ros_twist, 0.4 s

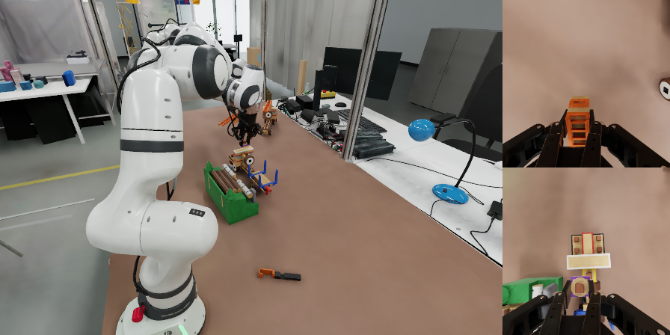R 398 46 198, -4 22 -97, 99 10 -2, 30. L 545 626 104, -19 -18 -96, 68 -73 0, 32. Camera 53 -936 716, 30 79 -53, 93 -36 0

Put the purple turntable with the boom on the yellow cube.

right_twist: {linear: {x: 0.004, y: -0.002, z: -0.017}, angular: {x: 0.00, y: 0.00, z: 0.04}}
right_gripper: {position: 0.000}
left_twist: {linear: {x: 0.000, y: 0.000, z: 0.000}, angular: {x: 0.00, y: 0.00, z: 0.00}}
left_gripper: {position: 0.000}
